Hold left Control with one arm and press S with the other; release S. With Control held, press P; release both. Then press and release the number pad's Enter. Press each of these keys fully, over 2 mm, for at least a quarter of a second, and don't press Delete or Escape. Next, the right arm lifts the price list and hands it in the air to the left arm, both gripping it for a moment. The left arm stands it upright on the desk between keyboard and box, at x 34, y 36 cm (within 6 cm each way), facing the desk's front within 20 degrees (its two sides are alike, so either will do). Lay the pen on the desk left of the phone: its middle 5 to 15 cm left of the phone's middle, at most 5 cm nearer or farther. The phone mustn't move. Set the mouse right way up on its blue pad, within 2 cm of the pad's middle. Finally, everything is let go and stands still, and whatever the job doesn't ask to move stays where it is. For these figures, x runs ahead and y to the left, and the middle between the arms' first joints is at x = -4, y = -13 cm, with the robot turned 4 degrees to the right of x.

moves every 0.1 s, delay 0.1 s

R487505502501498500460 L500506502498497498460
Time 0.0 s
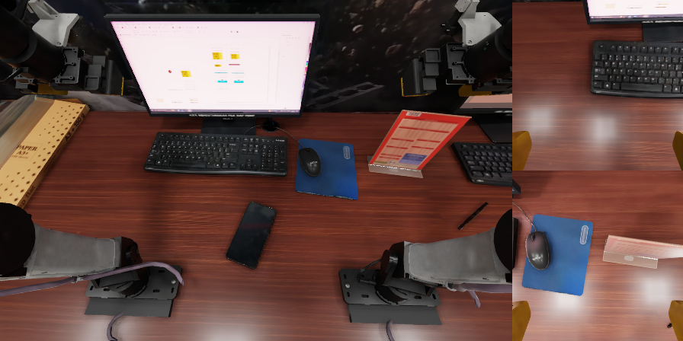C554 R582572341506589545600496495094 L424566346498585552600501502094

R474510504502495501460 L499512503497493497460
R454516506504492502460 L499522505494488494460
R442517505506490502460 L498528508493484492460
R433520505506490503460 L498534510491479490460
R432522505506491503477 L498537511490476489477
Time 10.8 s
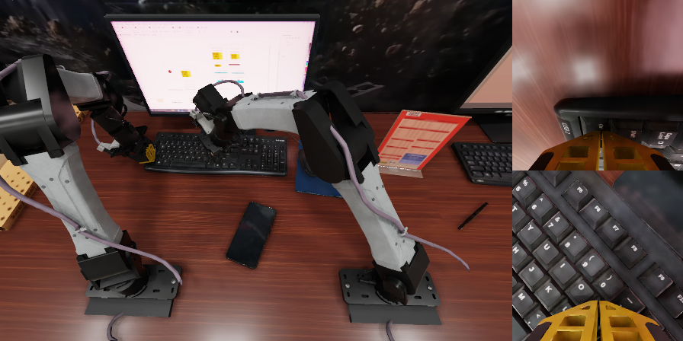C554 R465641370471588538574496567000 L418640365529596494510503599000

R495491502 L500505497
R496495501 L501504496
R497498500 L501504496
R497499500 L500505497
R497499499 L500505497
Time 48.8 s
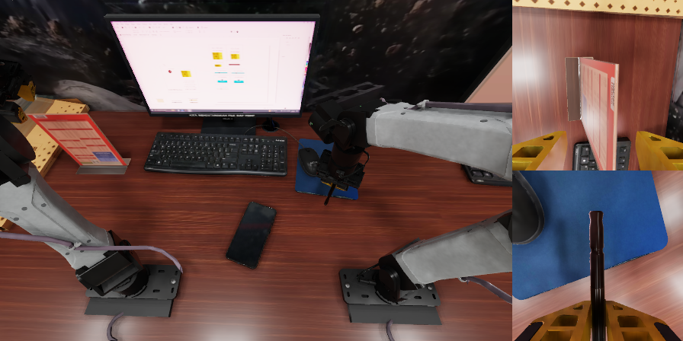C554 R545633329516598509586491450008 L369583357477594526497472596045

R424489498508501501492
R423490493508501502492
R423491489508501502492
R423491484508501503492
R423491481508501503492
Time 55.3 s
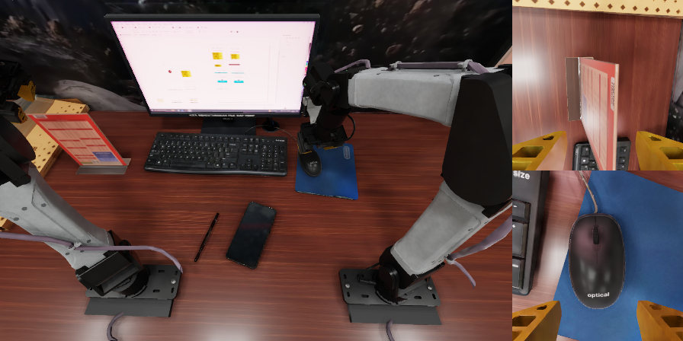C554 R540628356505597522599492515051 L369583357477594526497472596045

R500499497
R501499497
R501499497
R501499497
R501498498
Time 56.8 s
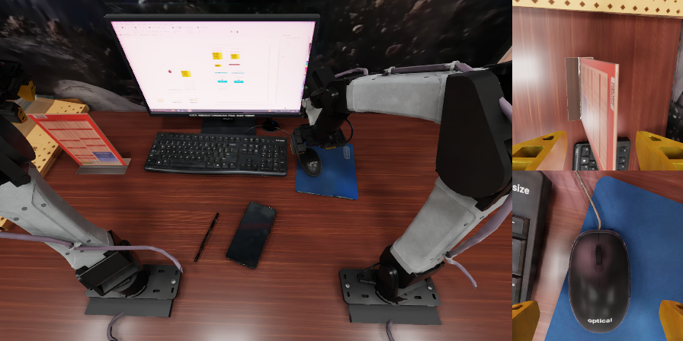C554 R539634360501597525599495516081 L369583357477594526497472596045

R501536497495499499500
R501535497496499499500
R501527497496499499500
R502520496496500499500
R501514497497500499500
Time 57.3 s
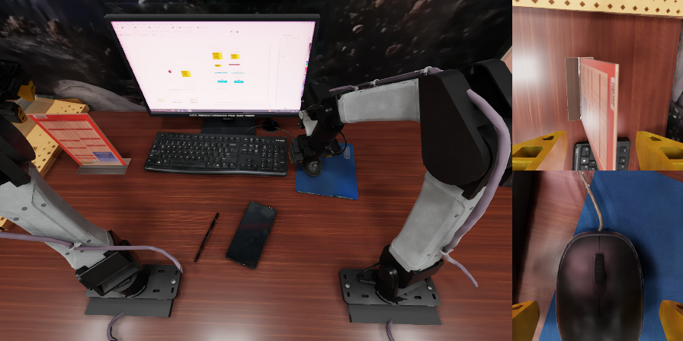C554 R539642360501597524598495517081 L369583357477594526497472596045

R501513498497500499500
R501513498497500499500
R501512498497500499500
R501510498497500499500
R501506499
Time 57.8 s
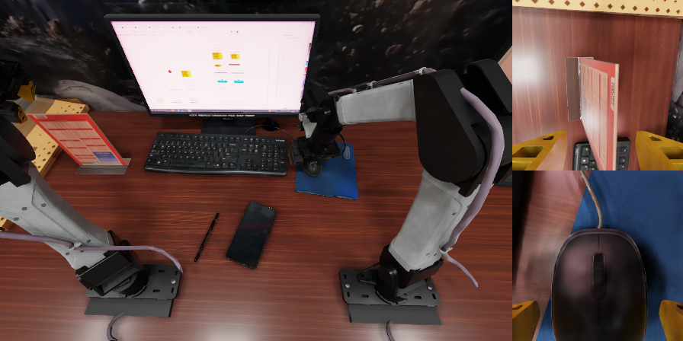C554 R539645359502597522598495517081 L369583357476594526497472596045

R500503500
hold
hold
hold
hold
R500499501500500500469
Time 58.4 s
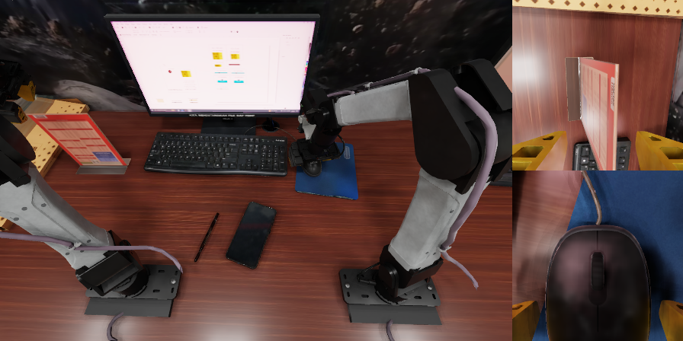C554 R540646359502598521598494517081 L369583357476594526497472596045

R500499501500500500469
R500499501500500500487
R499499501500500500490
R499499501500500500490
R499499501501500500490
R500487501
R501475501
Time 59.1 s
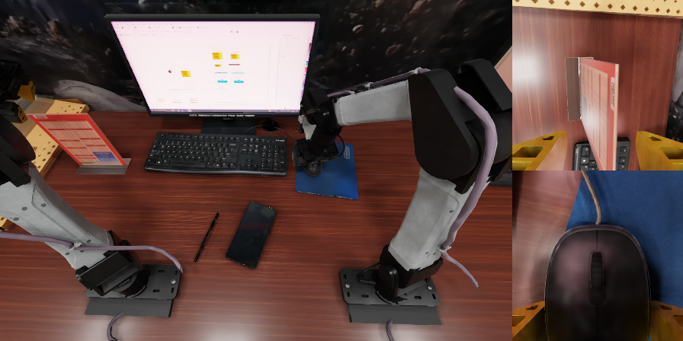C554 R540646359502598521598494517062 L369583357476594526497472596045

R511471500
R520470501504500501490
R529474501506500502490
R531481498506499501490
R523493494503498501490
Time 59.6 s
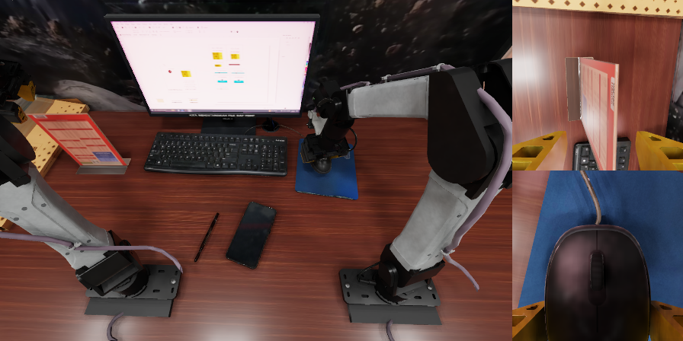C554 R547641358503598518599494515062 L369583357476594526497472596045

R513499494503497501490
R506502496503497501490
R503503497503498500490
R502503498
R502504498
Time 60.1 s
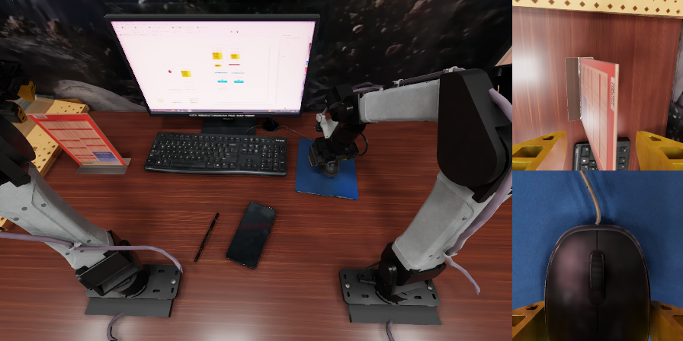C554 R552643357501598519598495518062 L369583357476594526497472596045

R503507497
R503509497
R503507496
R503506495
R503504496
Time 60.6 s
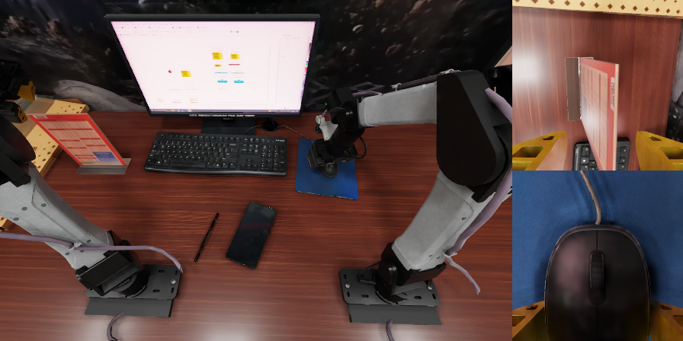C554 R551645357501598521598495518062 L369583357476594526497472596045

R502504496
R502503496
R503503496
R502502497
R502501499
hold
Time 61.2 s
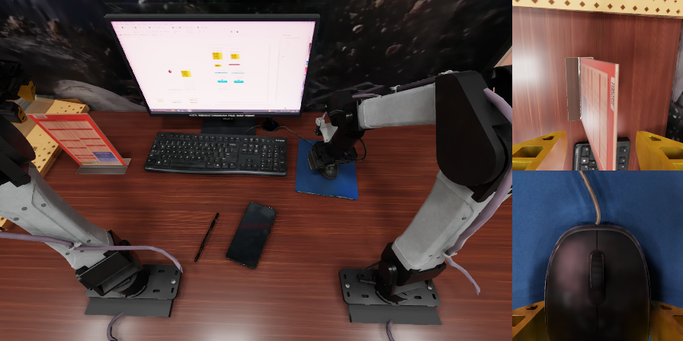C554 R552646356501598521598495518062 L369583357476594526497472596045

hold
hold
hold
hold
R501499500500501500521
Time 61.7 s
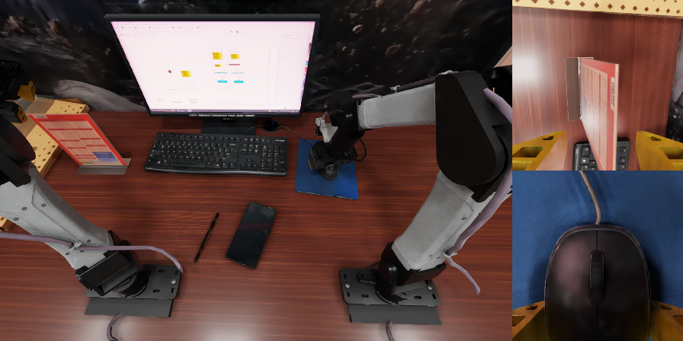C554 R552646356501598521598495518062 L369583357476594526497472596045

R501499500500501500521
R500499500500500500513
R498499500
R498499500
R498499500
R498488500
R499477500
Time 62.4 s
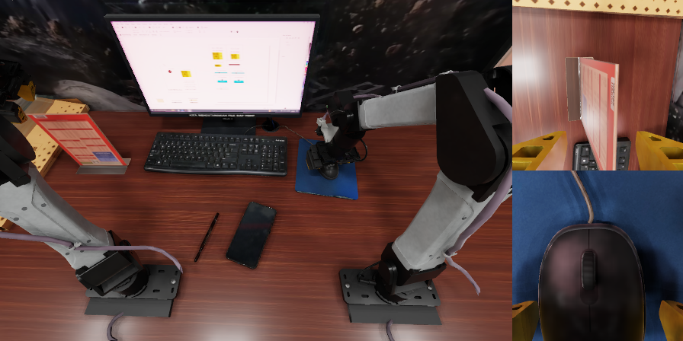C554 R552646356501598520598495518081 L369583357476594526497472596045

R499458500
R497440506506500501500
R497436503508500502500
R497442496507500501500
R497457493505500501500
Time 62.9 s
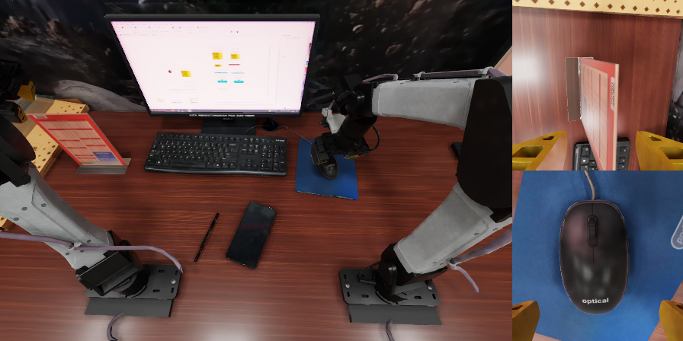C554 R554630350502599517598495518081 L369583357476594526497472596045

R496467496505500501500
R496477501504500501500
R496483504504500501500
R496486506504500501500
R496487505504500501500
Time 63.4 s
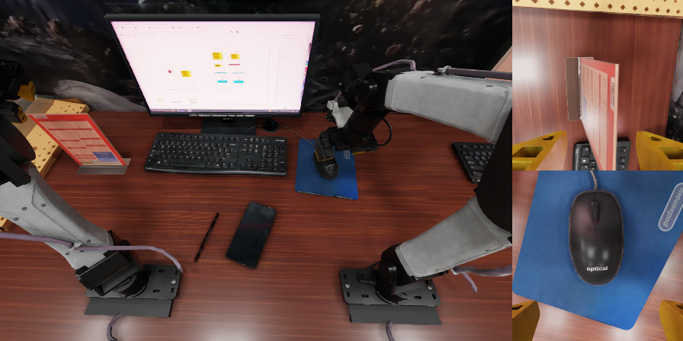C554 R554625348502598518598495518081 L369583357476594526497472596045

R496487505504500501500
R496487505504500501500
R496489505
R497493503
R499498501
hold
